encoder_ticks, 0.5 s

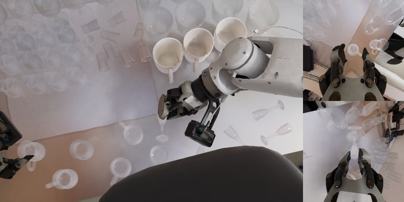R joints 13 -45 -38 -100 -93 -18 -34, 326 -44 112, -19 75 -63, 45 64 63, 23. L joints 63 9 -40 -120 27 -29 -18, 310 310 136, 27 -49 -83, -87 -50 1, 48. Camera 189 18 971, 20 -4 -98, -21 -98 0
2196,1536,1610,906,986,1845,1664,23,2760,2150,1592,688,2358,1716,1844,48

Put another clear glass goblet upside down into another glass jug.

2125,1653,1691,785,1541,1736,1989,0,2723,1969,1540,697,2366,1577,1852,49
